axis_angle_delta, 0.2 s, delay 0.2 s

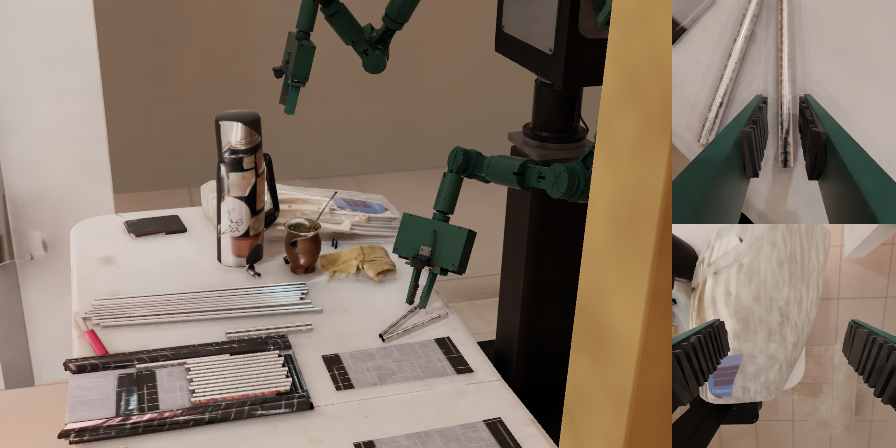R 441 -452 272, 24 2 -97, -5 -100 -3, 80. L 299 149 25, 38 33 -86, 65 -76 -1, 21. Camera 853 1692 915, -22 -89 -41, -97 24 0

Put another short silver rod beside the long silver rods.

right position: -0.1 -0.2 -0.1; rotation: -0.31 -0.25 -0.92 0.1
left position: 0.0 0.0 -0.2; rotation: -0.71 -0.06 -0.70 1.0; gripper: 2.1
